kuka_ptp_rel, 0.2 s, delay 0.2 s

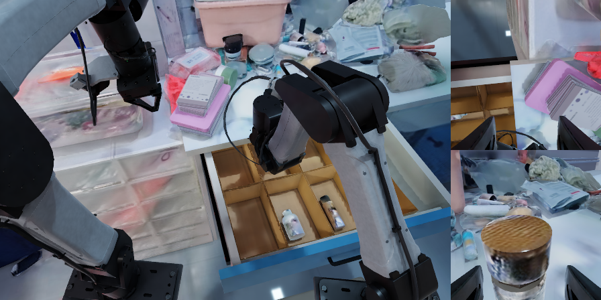R joints 32 138 57 79 57 1, 482 -97 57, 91 -42 -2, -42 -91 1, 60. L joints -4 90 87 -78 0 -112, 304 206 192, 16 -2 -99, 94 31 14, 46. Camera -89 2 567, 59 9 -80, 10 -99 -5

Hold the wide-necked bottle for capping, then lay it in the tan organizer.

R: PTP_REL {A1 0.01, A2 0.48, A3 0.26, A4 0.25, A5 0.01, A6 0.00}
R: GRIP(60.7)
L: GRIP(46.0)
